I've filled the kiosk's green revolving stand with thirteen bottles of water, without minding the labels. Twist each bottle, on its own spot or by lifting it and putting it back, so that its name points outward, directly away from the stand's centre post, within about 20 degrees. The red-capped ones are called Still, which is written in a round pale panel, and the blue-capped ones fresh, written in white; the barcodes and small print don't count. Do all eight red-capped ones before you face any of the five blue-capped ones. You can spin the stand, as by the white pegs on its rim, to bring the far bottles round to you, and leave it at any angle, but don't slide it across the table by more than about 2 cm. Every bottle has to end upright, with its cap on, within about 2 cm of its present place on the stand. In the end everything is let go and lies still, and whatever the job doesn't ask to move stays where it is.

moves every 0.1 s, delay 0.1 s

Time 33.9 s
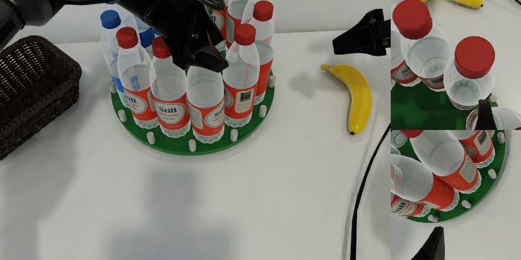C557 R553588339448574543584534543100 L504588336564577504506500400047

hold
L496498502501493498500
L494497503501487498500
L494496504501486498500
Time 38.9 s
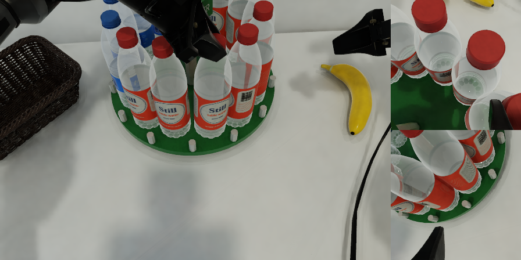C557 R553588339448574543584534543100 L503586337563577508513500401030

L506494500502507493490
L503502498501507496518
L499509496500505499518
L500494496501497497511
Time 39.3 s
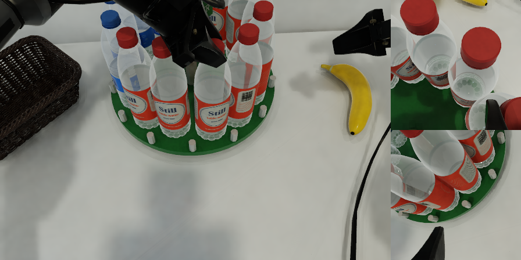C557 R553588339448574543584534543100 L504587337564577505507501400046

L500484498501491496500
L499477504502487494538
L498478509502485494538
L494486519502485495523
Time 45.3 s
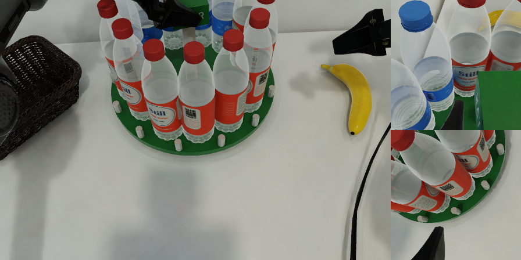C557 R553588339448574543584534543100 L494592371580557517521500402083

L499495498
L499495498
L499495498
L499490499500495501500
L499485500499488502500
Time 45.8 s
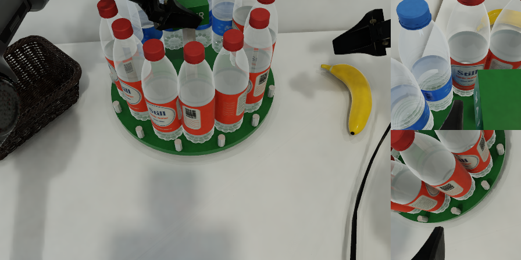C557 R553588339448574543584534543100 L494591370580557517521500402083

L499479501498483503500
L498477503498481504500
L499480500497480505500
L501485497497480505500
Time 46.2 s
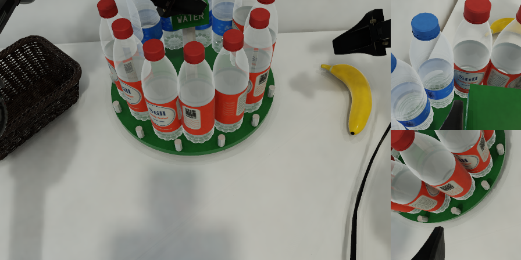C557 R553588339448574543584534543100 L494583369575560528538497407083

L507491488498479504464
L512497480498479504464
L514501475499480504478
L515502474499480504500
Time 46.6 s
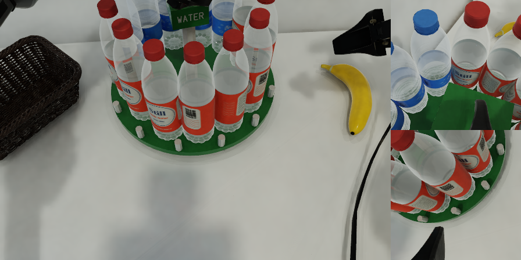C557 R553588339448574543584534543100 L499580361564565540556495417048

L514502474500480504500
L514501474500479504500
L513500476501480504500
L511499480501483503500
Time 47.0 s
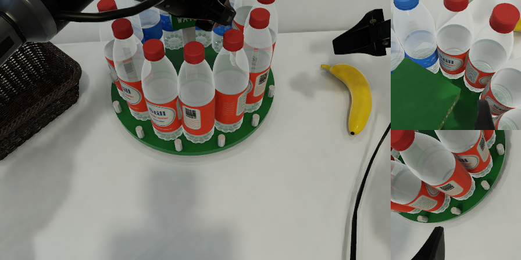C557 R553588339448574543584534543100 L505581349551570550573496431048

L509499485502486502500
L504499493502491501500
L502500494501491502500
L502501494501491503500
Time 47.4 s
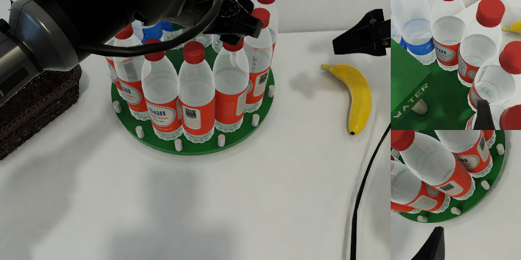C557 R553588339448574543584534543100 L509580344544570556581496441048

L502501494501490504500
L502499496502492503500
L502498497501490503500
L502500498500488503500
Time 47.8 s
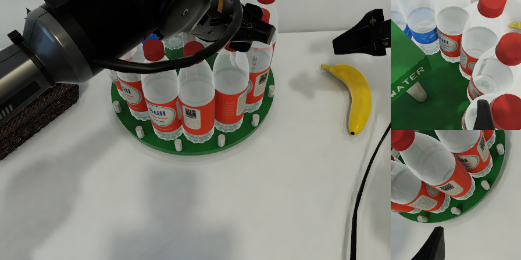C557 R553588339448574543584534543100 L509580341536572559586498450048

L502501499500488503500
L501502500500486504500
L501502500500484505500
L500502502500489504500
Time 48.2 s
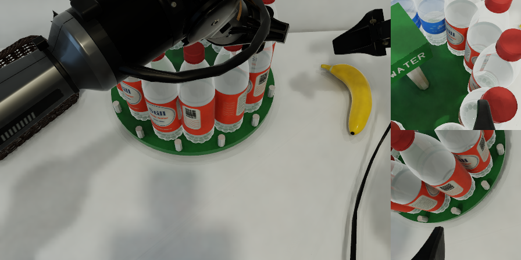C557 R553588339448574543584534543100 L511580339525574562593499464048

L499502503501494503500
L499502505502498502500
L499501506502499502500
L499501506502499502500
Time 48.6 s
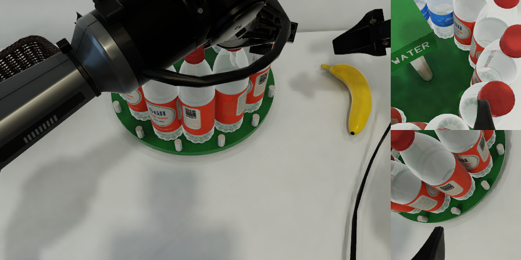C557 R553588339448574543584534543100 L511580338521575562595499468048

L499501506502500502500
L500501505
L500500503
hold
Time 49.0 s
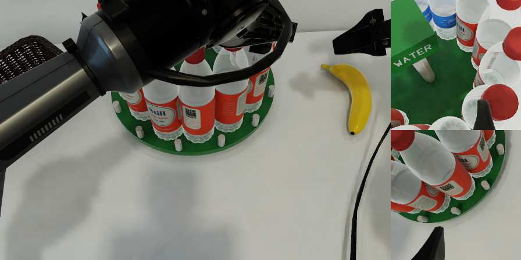C557 R553588339448574543584534543100 L510581339520575563595501469048

hold
hold
hold
L500508505501493500500
L499516511501485500500
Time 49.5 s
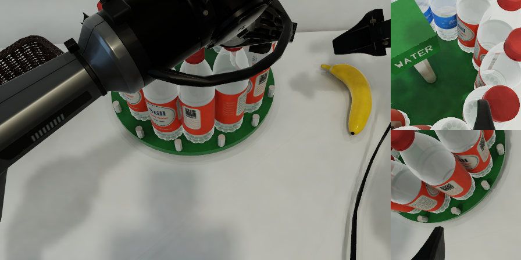C557 R553588339448574543584534543100 L510581340519574564595502470048

L498520511500481499500
L497520507499481499500
L497514502499486499500
L497508499500490500500
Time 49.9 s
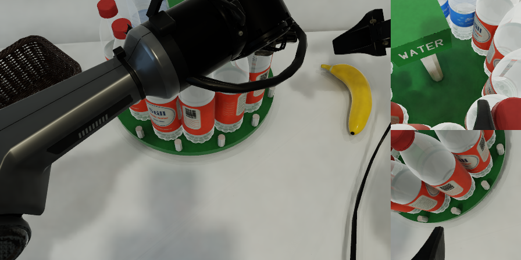C557 R553588339448574543584534543100 L510587344507574567599502488048

L498504498500495500472
L498502498500497500472
L498501498499498500485
L499501498499499500490
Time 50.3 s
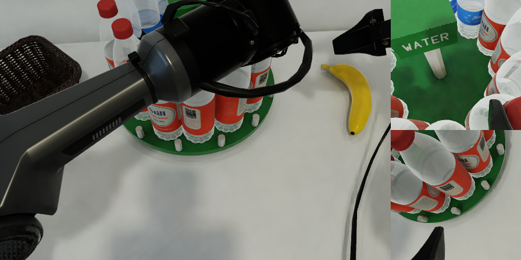C557 R553588339448574543584534543100 L510588344505573568600501491031

L499501498499499500490
L499501498499499500490
L501486503502503500490
L504471507504508499490
L505468507505517499490
L505466506505523498490
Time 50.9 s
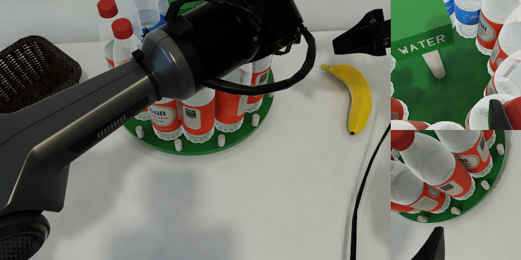C557 R553588339448574543584534543100 L511588344507575566599504485031

L506466506506526496490
L507467505507527494490
L507468503507527493490
L508469501507527493490
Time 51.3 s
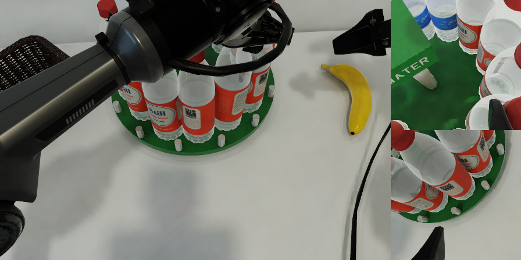C557 R553588339448574543584534543100 L512587345523577560591504460031

L508468501508527493490
L508467500509527493490
L507467500509527492490
L506467500508526492490
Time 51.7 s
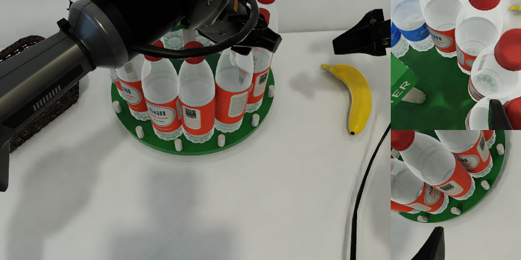C557 R553588339448574543584534543100 L513587344539578549576502435031

L505467501508525492490
L505467500508525492490
L504468500508525493490
L505470499507525493490
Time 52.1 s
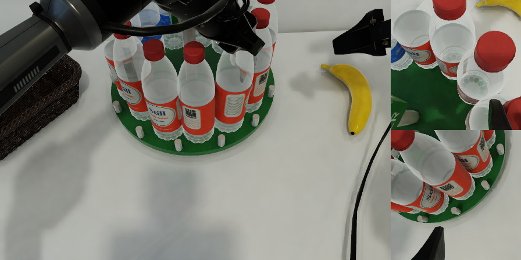C557 R553588339448574543584534543100 L513586343553578534554501416031

L505472498506525493490
L505472498505524493490
L506473497505524493490
L505473496505523493490
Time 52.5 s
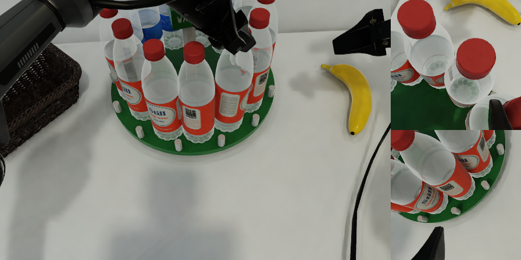C557 R553588339448574543584534543100 L513586343560578517528499404031

L505473496505515493490
L504474496505508492490
L505482498504506492490
L504490500504507492490
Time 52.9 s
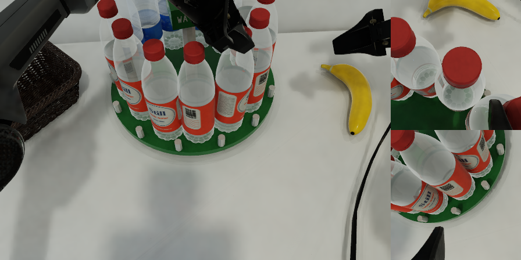C557 R553588339448574543584534543100 L514586342563577508514499401031

L503490500504506493490
L501493499503504495517
L500494498502502496517
L499497498501501498511
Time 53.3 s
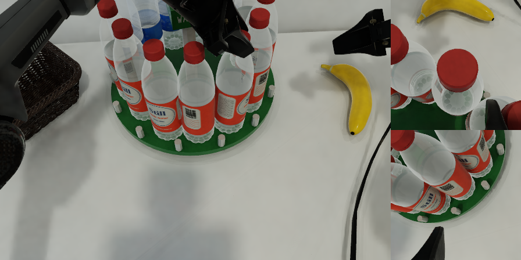C557 R553588339448574543584534543100 L514587341565576505508500400046

L498502499
L497504499500500499500
L498503500
L496498502501494498500
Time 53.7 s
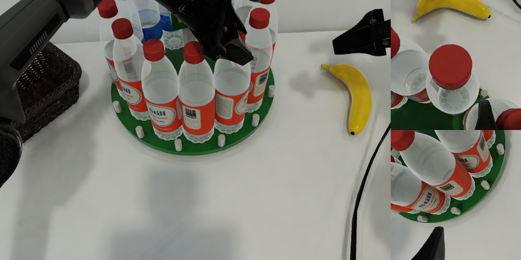C557 R553588339448574543584534543100 L513590340564577503507499400046

L493495503502487498500
L493494504502486498500
L495494504502482498500
L499495503502479498500
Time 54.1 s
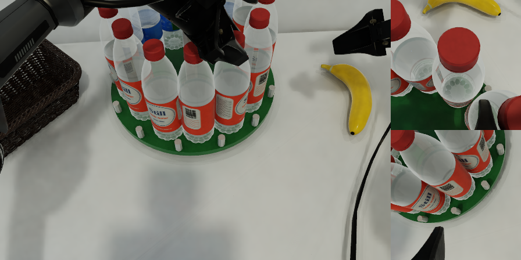C557 R553588339448574543584534543100 L511589341563577513520500402046

L500496502501477498500
L500495503502476497500
L500495503502476497500
L500495504502475497500
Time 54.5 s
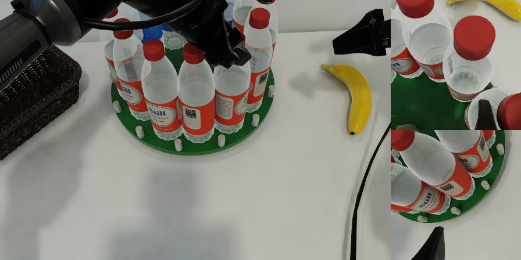C557 R553588339448574543584534543100 L511590341557577529544501410046

L499495503502475497500
L499495503502475497500
L499494503502483498500
L499494503502491498500
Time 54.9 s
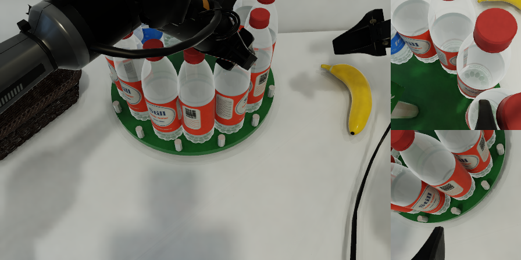C557 R553588339448574543584534543100 L511590341548577543566502425046

L500494502502497498500
L500494501502499497500
L501494501502500497500
L501494501
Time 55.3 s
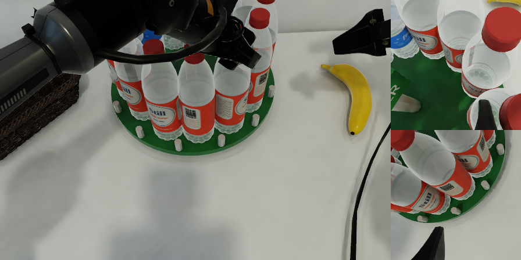C557 R553588339448574543584534543100 L511590342547576544567502426046

L500495500
L500497500
hold
hold
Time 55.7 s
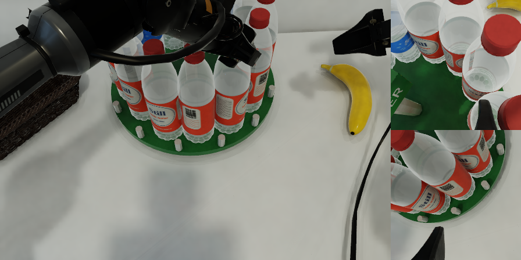C557 R553588339448574543584534543100 L511588342548575546567502426046

hold
hold
hold
hold
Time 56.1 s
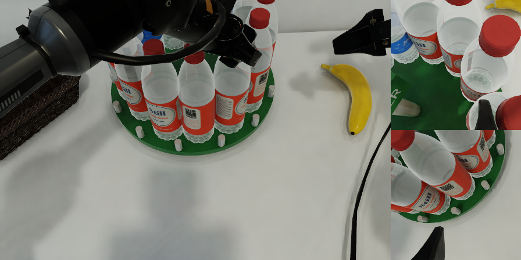C557 R553588339448574543584534543100 L511588342549575545567502426046

L499501500499495500500
L499500500499491500500
L498500500499491500500
L498500498500493501500
L498500498501496501474
